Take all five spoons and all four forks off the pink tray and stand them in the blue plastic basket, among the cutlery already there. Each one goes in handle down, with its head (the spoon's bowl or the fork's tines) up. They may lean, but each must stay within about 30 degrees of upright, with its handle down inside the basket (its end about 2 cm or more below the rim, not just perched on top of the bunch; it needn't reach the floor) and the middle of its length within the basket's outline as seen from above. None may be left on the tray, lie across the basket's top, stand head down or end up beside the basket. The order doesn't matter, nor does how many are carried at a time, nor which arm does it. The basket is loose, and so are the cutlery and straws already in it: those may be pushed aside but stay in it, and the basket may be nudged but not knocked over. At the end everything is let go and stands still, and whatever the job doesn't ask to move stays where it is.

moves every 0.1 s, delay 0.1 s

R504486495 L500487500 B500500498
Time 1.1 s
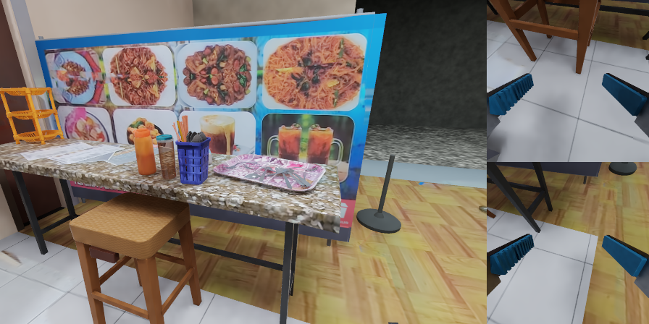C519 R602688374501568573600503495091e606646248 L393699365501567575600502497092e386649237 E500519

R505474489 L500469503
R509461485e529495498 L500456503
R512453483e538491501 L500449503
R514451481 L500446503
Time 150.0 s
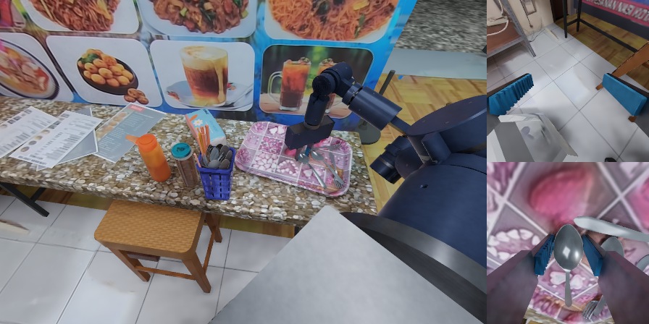C549 R556669399499600501592500539037e607604354 L336712255449566555575503566091e422638165 E458550

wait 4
R500496500500499500490
R500492499500497500490
R499485499501495501490
R498479500502494501490
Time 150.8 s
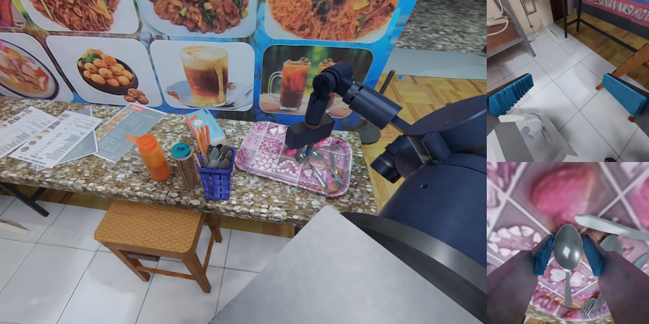C549 R556667399499600501591500542037e607603355 L336712255449566555575503566091e422638165 E458550

R495477498504489502490
R491478497506484504490
R485475495508484506490
R482472492509485507490
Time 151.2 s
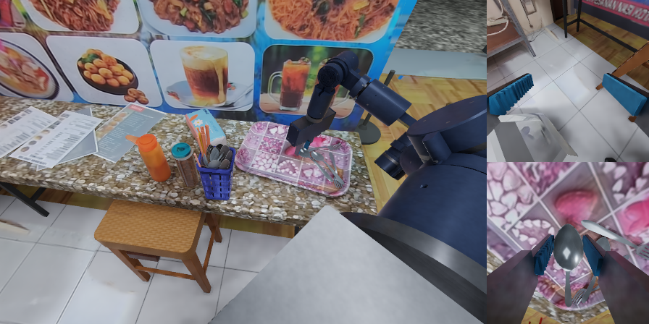C549 R552657397494600508581501558037e610601355 L336712255449566555575503566091e422638165 E458550

R478469490510486508490
R476466489510486509490
R472464487510487510490
R470462486510488511490
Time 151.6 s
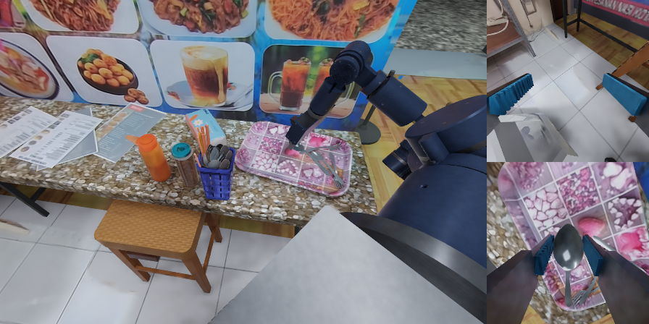C549 R542644393478596519567500574037e614600353 L336712255449566555575503566091e422638165 E458550

R467461485510488512490
R466460484509489513490
R464459483509490514490
R462459482509490514490
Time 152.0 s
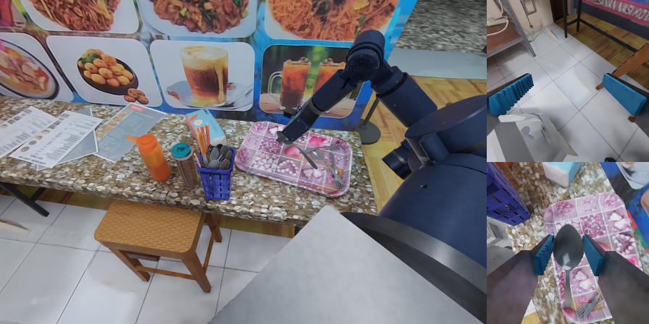C549 R528627386458587526553500585037e614600353 L336712255449566555575503566091e422638165 E458550

R461460482508490514490
R461460482507490515490
R461460481506491515490
R460461481506492515490
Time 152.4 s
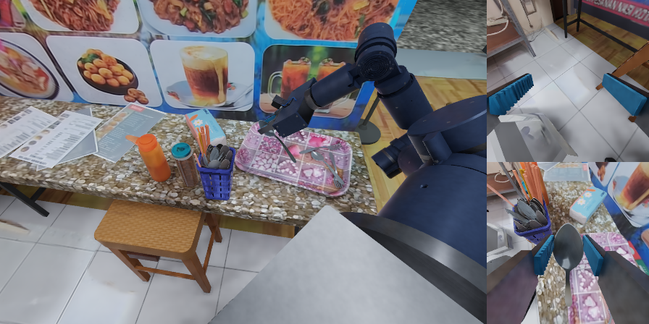C549 R512610378437572528541500591037e609603354 L336712255449566555575503566091e422638165 E458550

R459462481506492515490
R459462480505492515490
R459462480505492515490
R458463479505492516490
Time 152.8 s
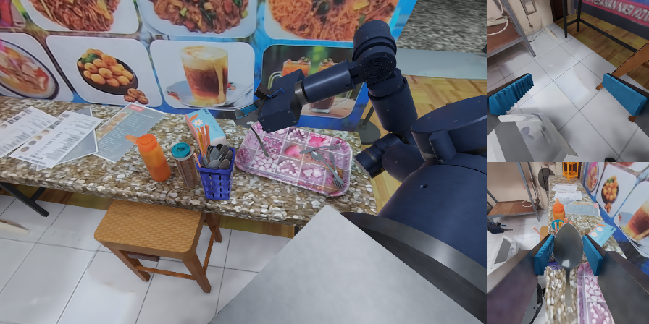C549 R495594369419554524529501596037e599606357 L336712255449566555575503566091e422638165 E458550

R458464479504493516490
R458465479503493515490
R462469481503494513490
R467474483502495512490
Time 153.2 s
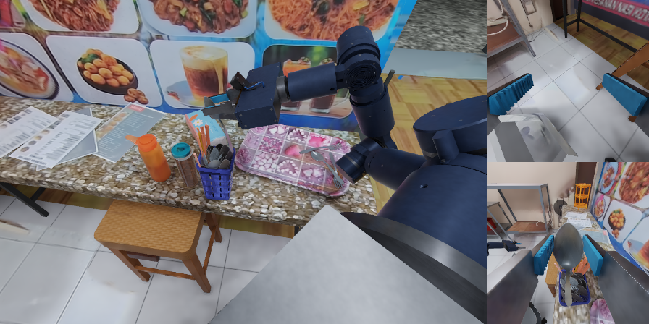C549 R478579360407533517518501598037e587610357 L336712255449566555575503566091e422638165 E458550

R477482488501496509490
R485488493501497506490
R493494497
R499498499
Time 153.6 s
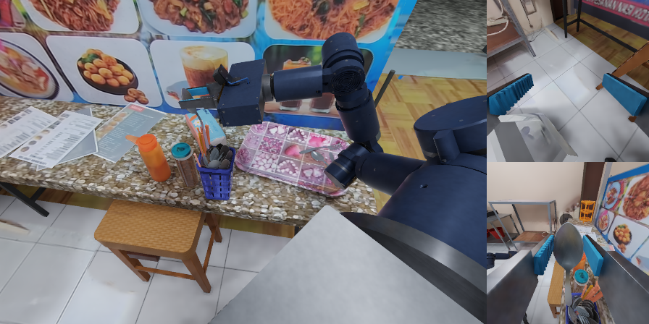C549 R469571356403521513513500599037e580613355 L336712255449566555575503566091e422638165 E458550

hold
hold
R502501502
R503502503500500502490
R505503504500500504490
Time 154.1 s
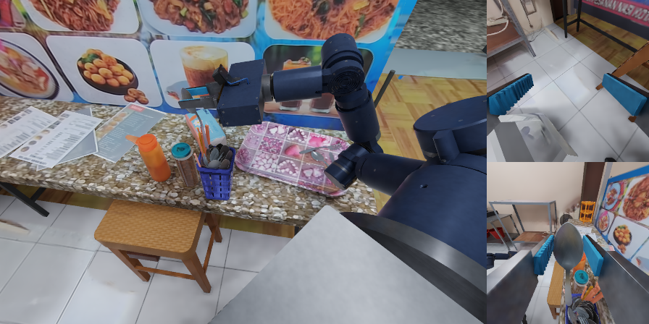C549 R469572356403520513513500599037e581614354 L336712255449566555575503566091e422638165 E458550

R506505505499500504490
R506505505499500504490
R507504505499501504490
R507504505499501504490
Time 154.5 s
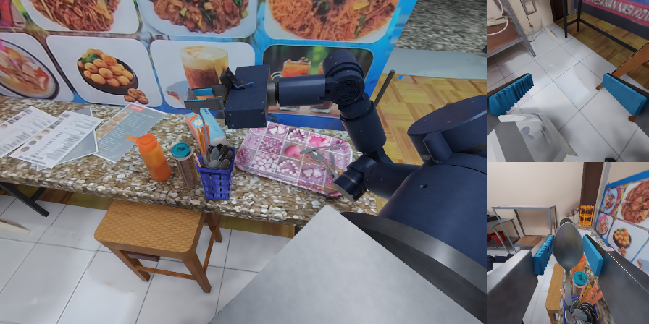C549 R472573358402515513513501599037e586619348 L336712255449566555575503566091e422638165 E458550

R506505505500500504490
R506505505499500504490
R507504505499500504490
R507504505499500504490
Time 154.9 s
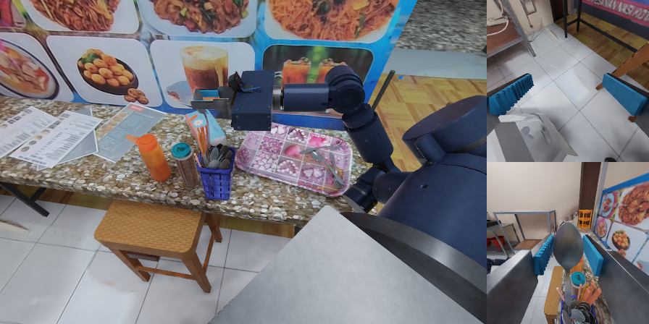C549 R474575360401509513513502599037e592623341 L336712255449566555575503566091e422638165 E458550

R506504505499500504490
R506504504499500504490
R505505504499500504490
R503507502
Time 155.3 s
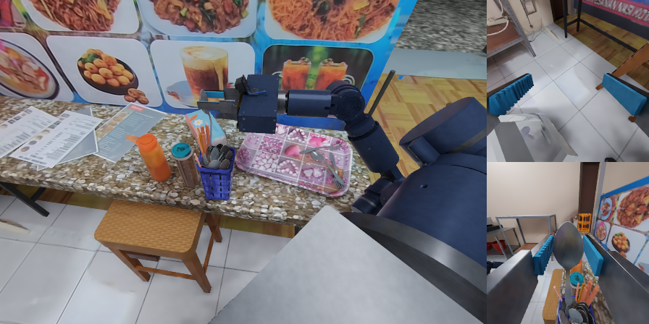C549 R477577362401503513513503599037e596625335 L336712255449566555575503566091e422638165 E458550

R501509500
R500509500
R500509500
R500509499
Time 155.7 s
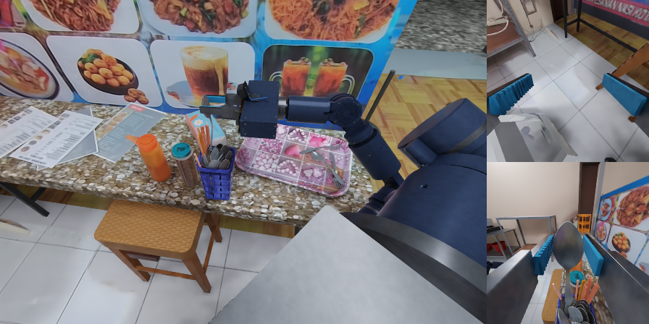C549 R477580362401502513513504599037e598627330 L336712255449566555575503566091e422638165 E458550

R500509499
R500509500
R499509500
R499509500
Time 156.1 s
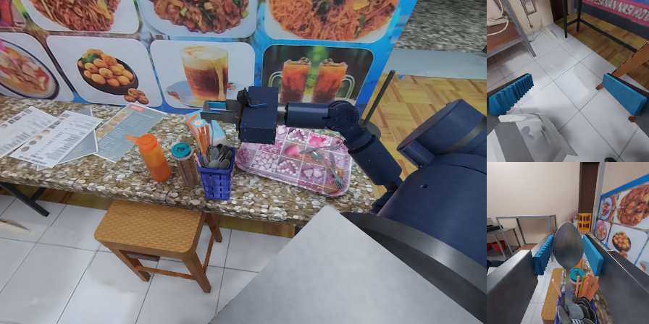C549 R477584362401502513513504599037e599628327 L336712255449566555575503566091e422638165 E458550

R500509500
R500509499
R500509499
R500509500
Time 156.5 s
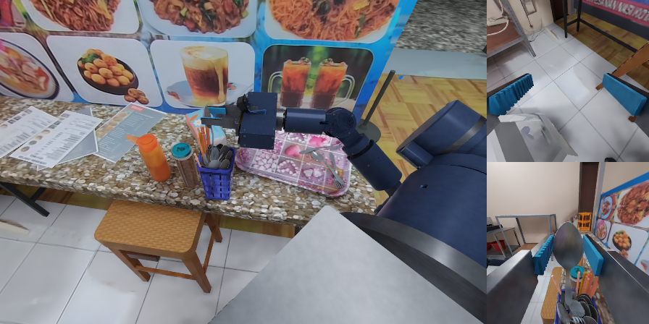C549 R477588362401502513513504599037e600629323 L336712255449566555575503566091e422638165 E458550

R500508500
R500508500
R500509500
R500509500
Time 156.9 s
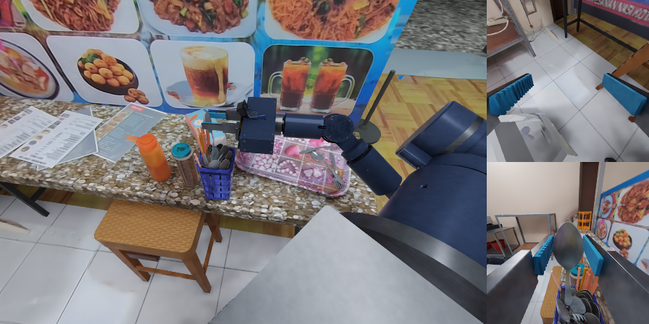C549 R477592362401502513513504599037e600630320 L336712255449566555575503566091e422638165 E458550

R500509500
R500509500
R499509499
R499509499
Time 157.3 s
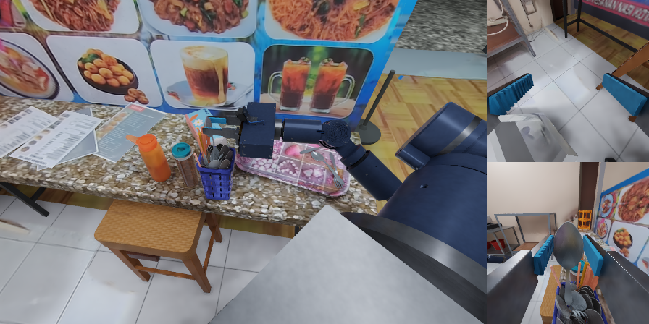C549 R477596362401502513513504599037e600631317 L336712255449566555575503566091e422638165 E458550

R500508500
R500508500
R500509500
R500509501
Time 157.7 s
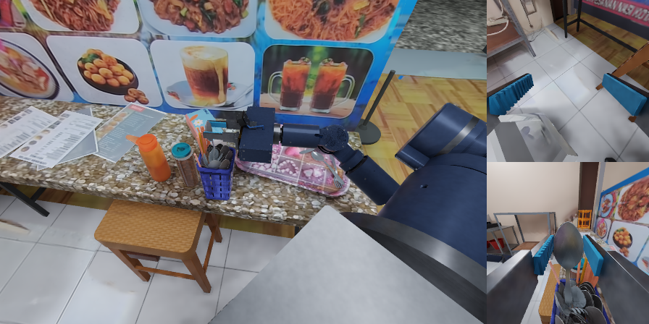C549 R477599362401502513513503599037e600632314 L336712255449566555575503566091e422638165 E458550

R500510501
R500509501499500499490
R499510501
R499510501
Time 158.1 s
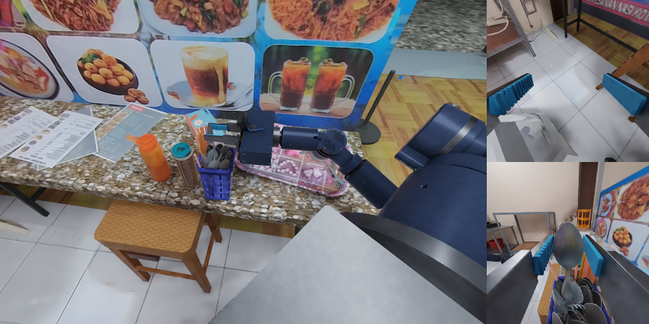C549 R477602363401502514514504599037e600632312 L336712255449566555575503566091e422638165 E458550

R500510501500500499490
R500510501
R500511501500500498490
R500510502
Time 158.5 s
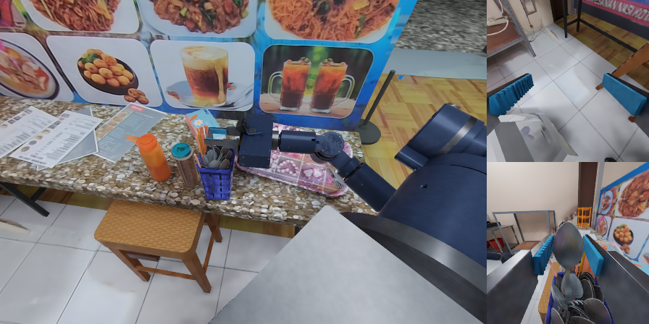C549 R476606363401503513514505599037e599633311 L336712255449566555575503566091e422638165 E458550

R500510502
R500509502500500499490
R500509502
R500509502
